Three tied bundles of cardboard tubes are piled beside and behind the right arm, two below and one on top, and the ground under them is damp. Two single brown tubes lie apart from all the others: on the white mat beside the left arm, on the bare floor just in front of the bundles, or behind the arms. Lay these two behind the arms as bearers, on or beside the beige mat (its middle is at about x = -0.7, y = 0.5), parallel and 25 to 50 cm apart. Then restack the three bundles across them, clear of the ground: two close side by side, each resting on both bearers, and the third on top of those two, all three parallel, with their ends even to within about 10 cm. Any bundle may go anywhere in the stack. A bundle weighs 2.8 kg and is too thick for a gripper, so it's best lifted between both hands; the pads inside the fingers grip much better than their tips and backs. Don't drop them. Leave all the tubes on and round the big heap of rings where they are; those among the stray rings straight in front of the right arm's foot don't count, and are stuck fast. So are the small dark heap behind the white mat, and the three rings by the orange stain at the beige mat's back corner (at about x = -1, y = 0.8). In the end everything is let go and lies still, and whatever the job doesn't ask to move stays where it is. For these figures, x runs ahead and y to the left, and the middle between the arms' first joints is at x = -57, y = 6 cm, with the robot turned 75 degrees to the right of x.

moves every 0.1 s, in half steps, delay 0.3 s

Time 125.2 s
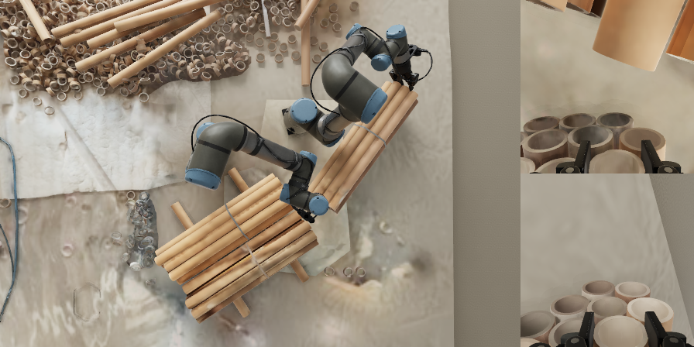C589 R682875353548569446556428458046 L567879223510600503421506561046

L506490501
L506490501
R500492496 L506484497
R499486492 L505480492
R493446465 L499438468
R489410441 L493404443
R485384424 L488376427
R482386426 L488378429
R489386425498504498490 L481378438498502496490
R495388421498506498490 L474380448498504496490
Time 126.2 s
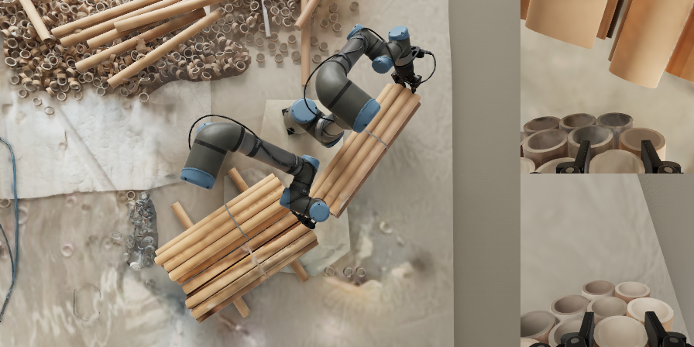C589 R681865346548569446556428458046 L566869216509600503421506561046

R506398412498512498490 L461390460500510496490
R508404404500514500490 L453396464500512498490
R509436422500512500490 L462430479500512498490
R505464448500508500490 L475458488498508498490
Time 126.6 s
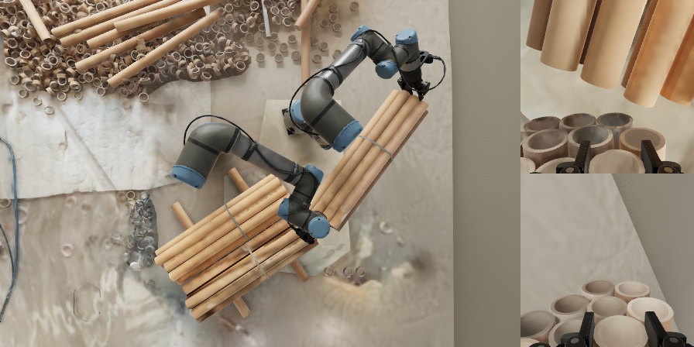C589 R679845332547568444554428457046 L561849205510599502422507562046

R503488468 L486480495
R503486466500506500490 L485482493500504496490
R503486466 L485482493500504496490
R503486466500506498490 L484480495500506496490
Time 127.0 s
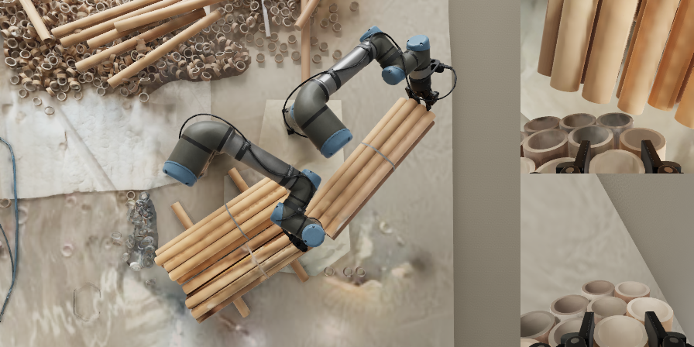C589 R680835320543569441551428453046 L554838201510600501426506567046

R503488466498504498490 L484480495
R501488466498506500490 L485480493500506498490
R500488474 L490484495
R500490474500504500490 L490486497
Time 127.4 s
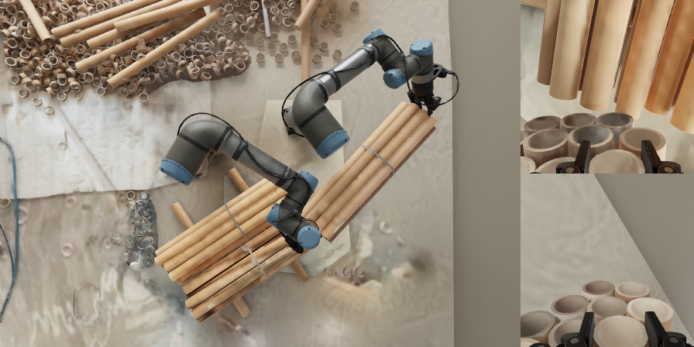C589 R680833314541569440550428452046 L551837199511599501429507570046

R500494472500504500490 L488488497498504498490
R501494464500506500490 L482486494
R499494464500506500490 L482488494498506498490
R501494464498506500490 L484488495500506496490
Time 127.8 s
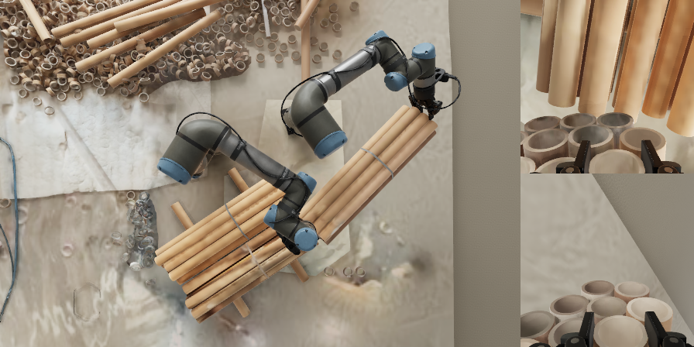C589 R680832309540568439548428451046 L548836198510599501430506572046

R501494466498506500490 L484488497500506498490
R501494466498506500490 L484488495500506496490
R501492464500506500490 L484488497
R500494474 L490490497
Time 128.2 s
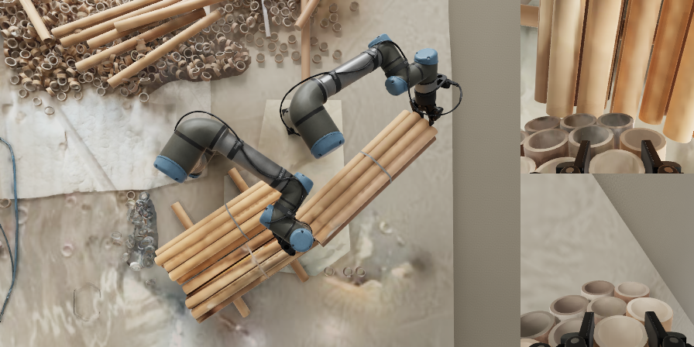C589 R680831303538568438547428449046 L544835196510599500433507574046

R500496474500504500490 L490488497498502498490
R498498474498504500490 L488490499498504498490
R497498464498506500490 L482490496498506498490
R497498464498506500490 L482492496500506498490
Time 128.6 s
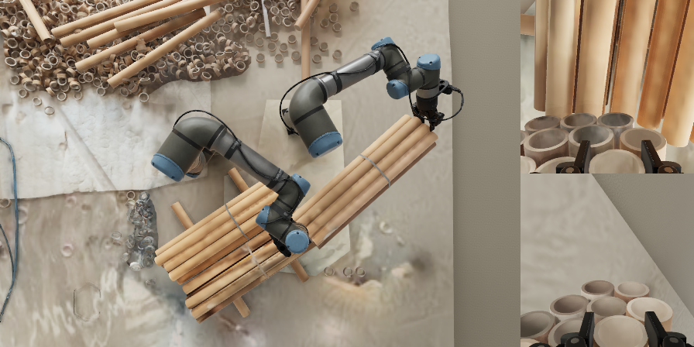C589 R680831298536568436545428448046 L541835195510599500435507576046

R497498462500506500490 L482492496500506498490
R497498464500506500490 L482492498500506498490
R497498464500506500490 L482492498500506496490
R497498464498506500490 L482492496498506496490
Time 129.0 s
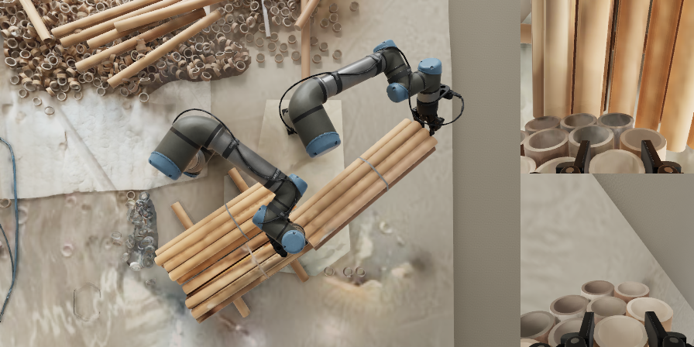C589 R680831293534568435543428446046 L537834195510599499438507578046

R498498474 L490490497
R496498476498504500490 L490490495
R492500473 L487490493500502498490
R491498465500504500490 L481490490500504498490
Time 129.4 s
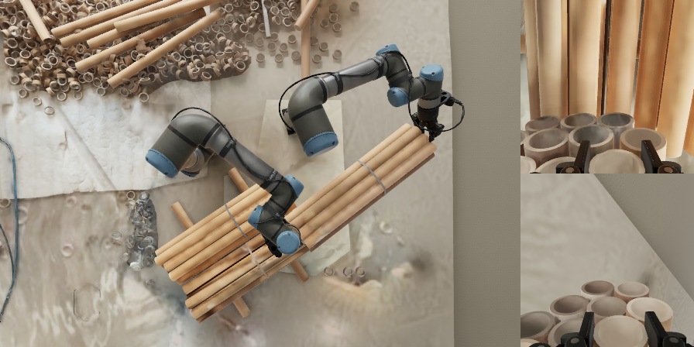C589 R680831287532568434541428445046 L533835194510599499441507580046

R491498465500504500490 L481492492
R491496465498506500490 L481490490498504498490
R489496467 L481492492
R489496465498504500490 L481492490498504498490
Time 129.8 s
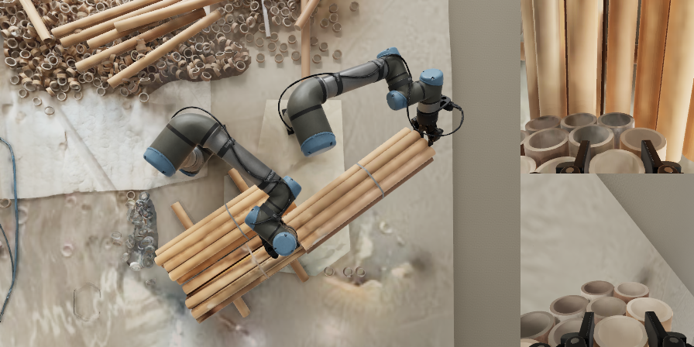C589 R679831282530568433540428444046 L530834193510599499443507582046

R489496465500504500490 L481492490
R492496475 L489492493
R488498479 L487492489500502498490
R484498479 L485492485
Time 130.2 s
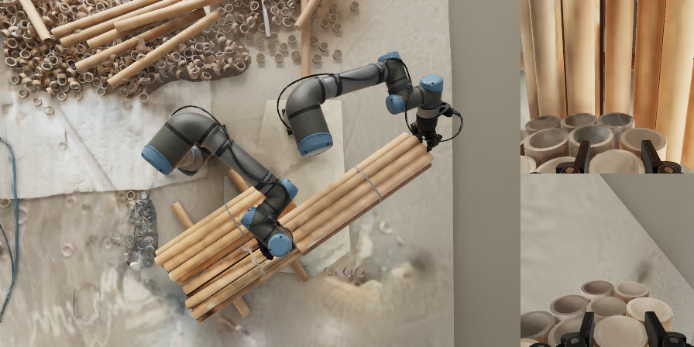C589 R677831276528568432539427443046 L526834191510599498445507583046

R476496474 L480492478
R476496474 L482492478
R476496474 L480492476
R478498472 L480492476
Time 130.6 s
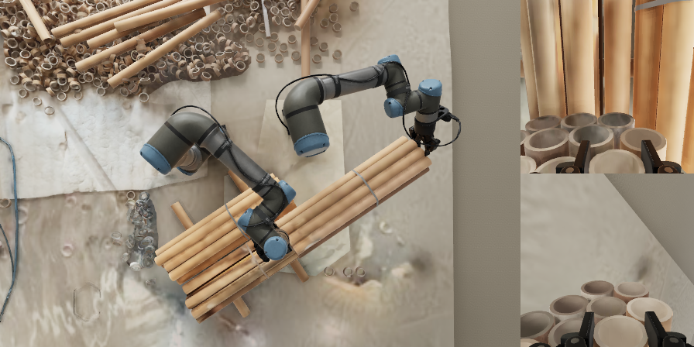C589 R674831272527568432538428443046 L523834188510599498446507584046

R478496474 L482492476
R478496474 L482492478
R483496482 L487492485
R481496482 L485492485
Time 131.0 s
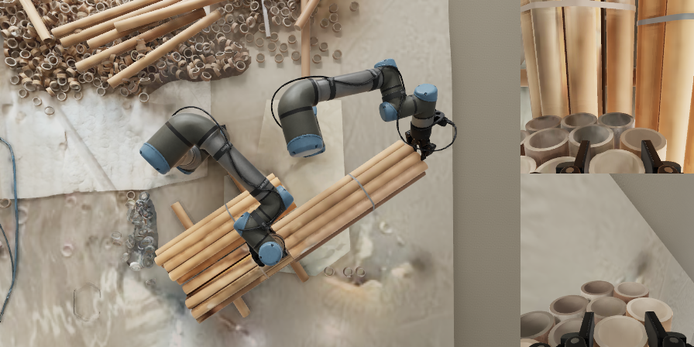C589 R670831268527568432538428443046 L519834184510599499446507584046

R479496482 L483494482
R474496476 L478494478
R474496476498502498490 L480494478
R474496476 L478492478
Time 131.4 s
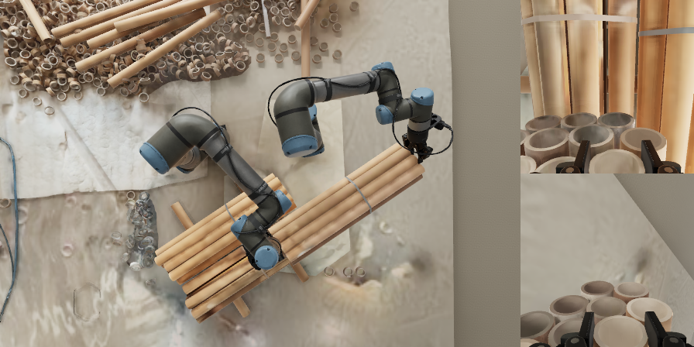C589 R667831264527568432538428443046 L515834181510599499446507584046

R474496476 L478492480
R474494476 L478492480
R476496478 L480492480
R481494482 L487492485
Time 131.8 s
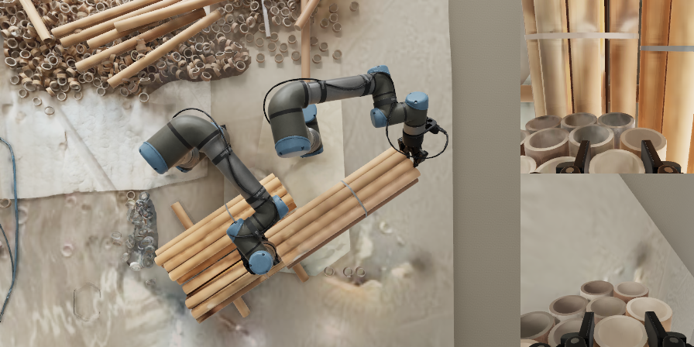C589 R662831260527568432538427443046 L510834177510599499446507584046

R481496484 L485492485
R477496482 L483492484
R472496479 L476494482
R474496480 L476494482
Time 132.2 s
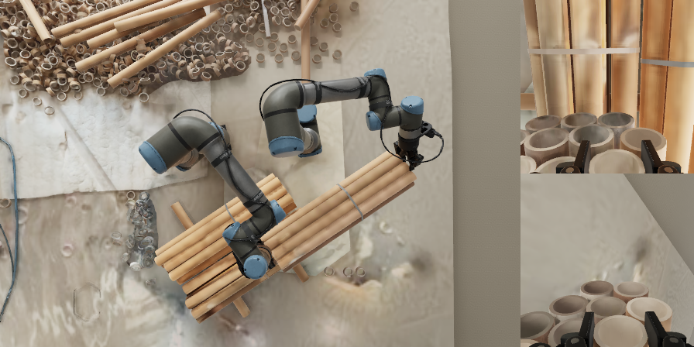C589 R658831257527568432538427443046 L506834174510599498446507584046

R472496479 L477492482
R472496477 L478492480
R472496479 L478492480
R474496480 L478492480498500498490
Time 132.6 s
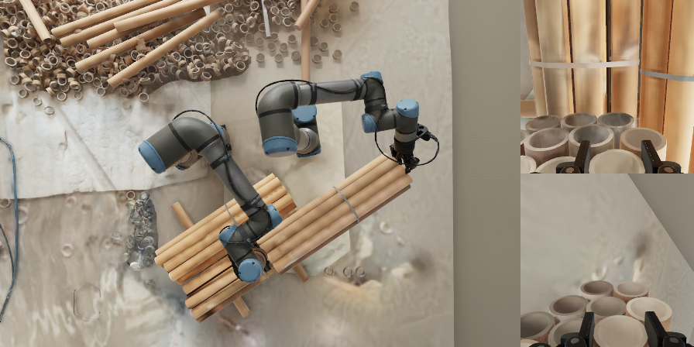C589 R654831254527568432537427443046 L502834171510599499446507584046

R481496484 L485492487
R479496484 L483492486
R477496484 L481492484
R470496481 L476492482
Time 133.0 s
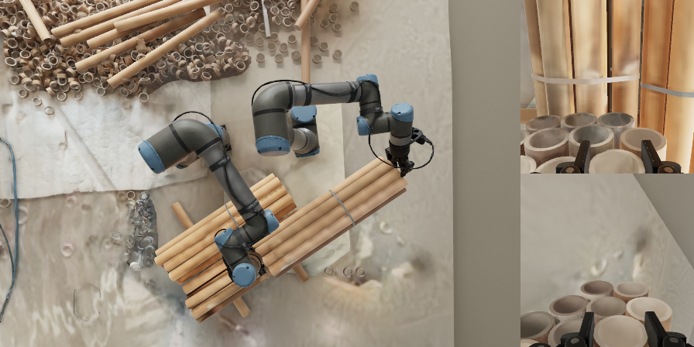C589 R649831251527568432537427443046 L497834168510599498446507584046

R472496481 L475492484
R470496481 L475492484
R472496481 L475492484
R471496483 L476492482
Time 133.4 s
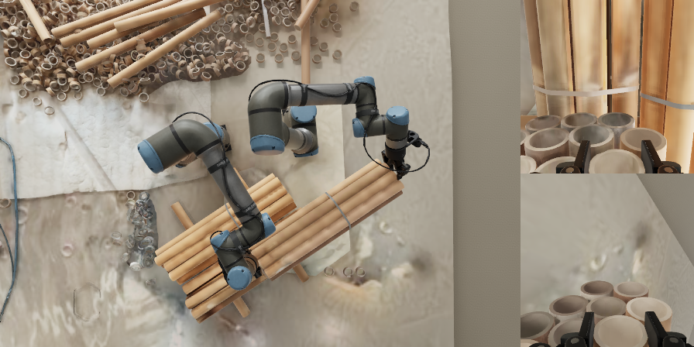C589 R645831248527568432537427443046 L493834165510599498446507584046

R472498481 L476492482
R479498486 L483492486
R479496486 L483492488
R477496488 L481492488
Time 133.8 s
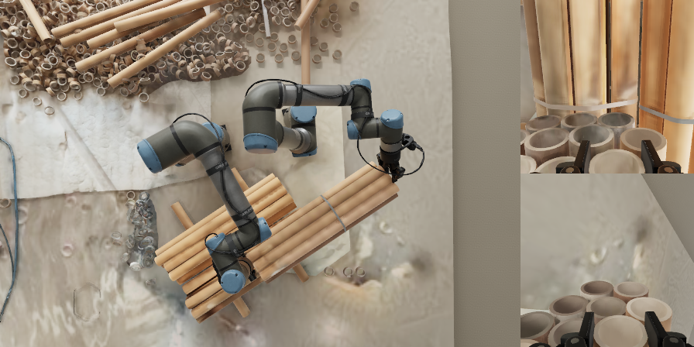C589 R639831245527568432537427443046 L488834162511599498446507584046

R469496483 L473492486
R469496483 L473492486
R469496483 L473492484
R469496483 L475492484
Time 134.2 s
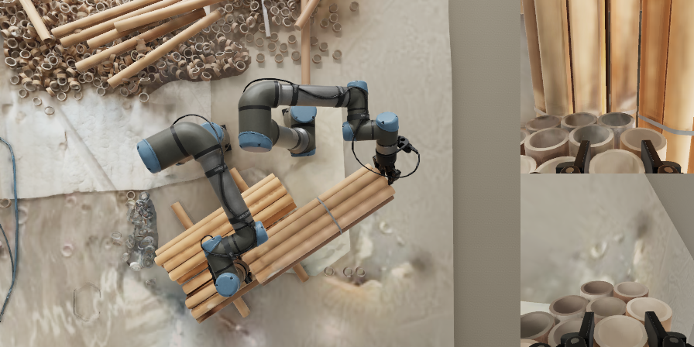C589 R635831243527568432537427443046 L483834160511599498446507584046

R469496483 L475494484
R469496483 L475492486
R477496488 L483492488
R477496488 L483492490
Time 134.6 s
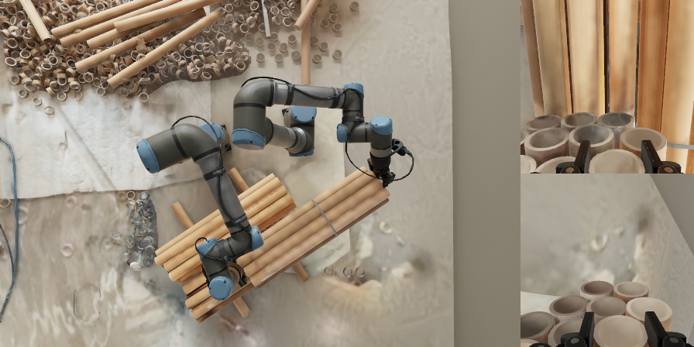C589 R630831240527568432537427443046 L478834157511599498446507584046

R475496488 L481494488
R469496485 L473494488
R469496485 L473492486498500498490
R469496485 L473492486
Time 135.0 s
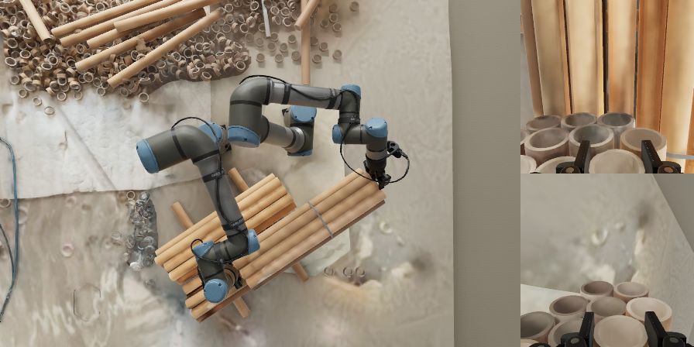C589 R625831238527568432537427443046 L474834155511599498446507584046

R469498485 L473492486
R469496485 L473492486
R469496485 L473492486
R477496488 L483492490
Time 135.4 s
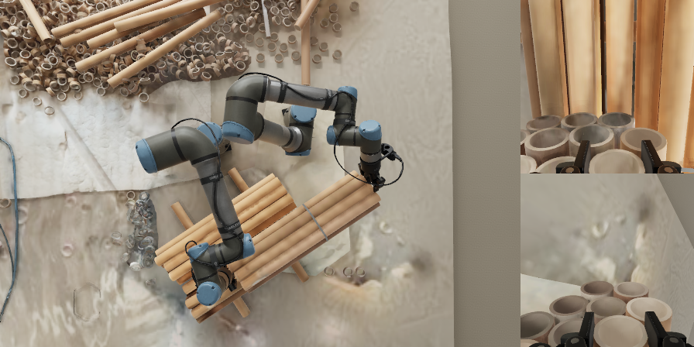C589 R620831236527568432537427443046 L468835153511599498446508584046

R477496488 L483492490
R475496488 L479492490
R467496485 L473492488
R467496487 L473494488
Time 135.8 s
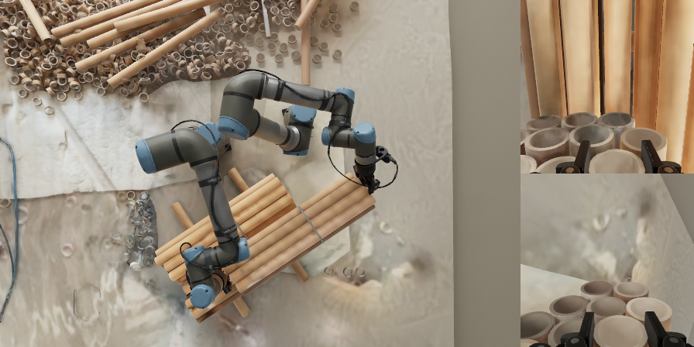C589 R615831234527568432537427443046 L463834151511599498446508584046

R469496487 L473494488
R467496485 L473492488
R469496485 L473492488
R467496485 L473492488
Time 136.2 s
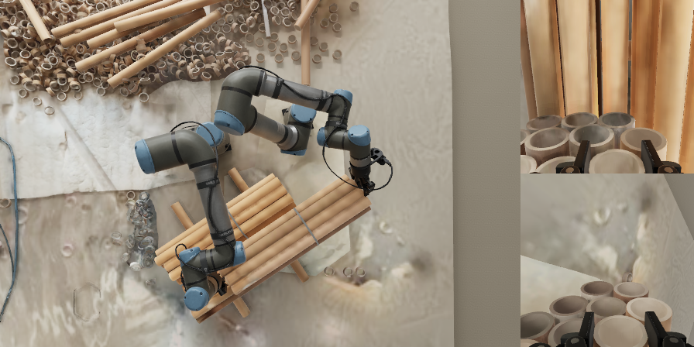C589 R610831232527568432537427443046 L458834149511599498446508584046

R477496490 L483494490
R477496490 L481494490
R475494490 L479492490498498498490
R467496485 L471492487
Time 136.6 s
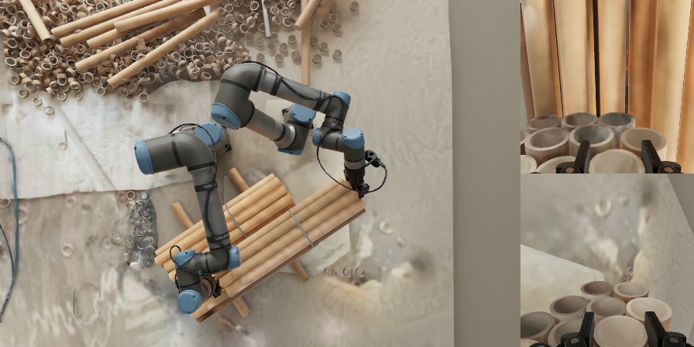C589 R604831230527568432537427442046 L453834147511599498446508584046

R467496487 L473492488
R467496487 L473494488
R467496487 L473492488
R467496485 L473492488
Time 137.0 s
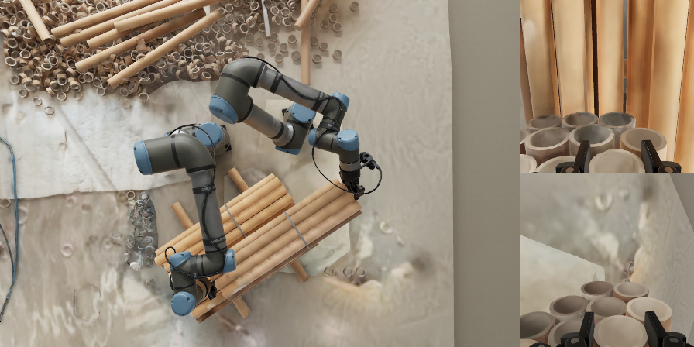C589 R600831228527568432537427443046 L448834145511599498446508584046

R469496487 L473492488
R477496490 L483494492
R477496490 L483494492
R475496488 L479492492
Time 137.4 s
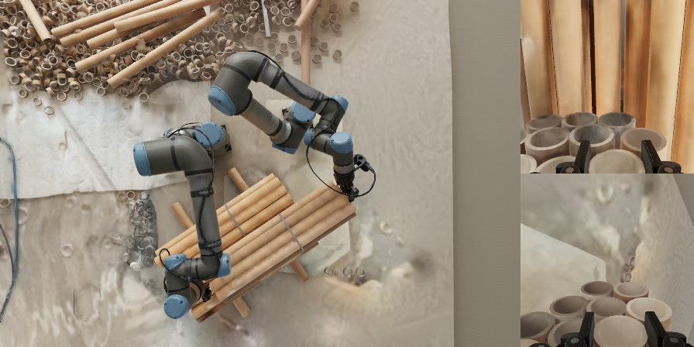C589 R594831226528568432537427443046 L442834143511599498446508584046

R467496485 L473492488
R467496487496500500490 L473492490
R467496487 L473494490
R467494487 L473494490
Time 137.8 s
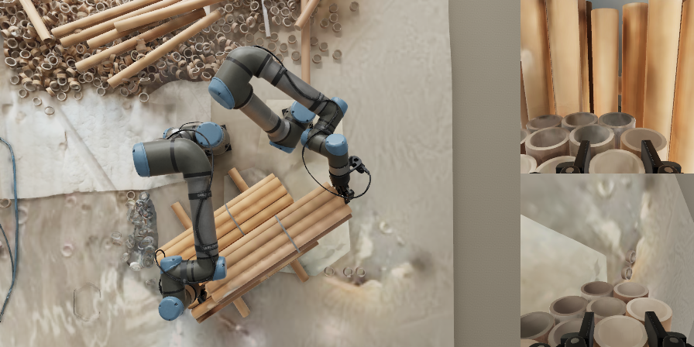C589 R590831224528568432537427443046 L438834141511599498446508584046

R467492485 L473494490
R467494485 L473494490
R477494488 L481494492
R477494490 L483494492
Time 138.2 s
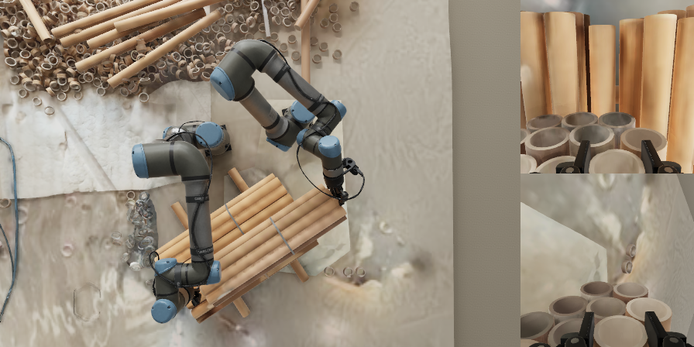C589 R584831223528567431538427443046 L432834139511599497446508584046

R475492490 L481494492
R467494487 L473494490
R467494485 L473494490
R467492485 L473492490
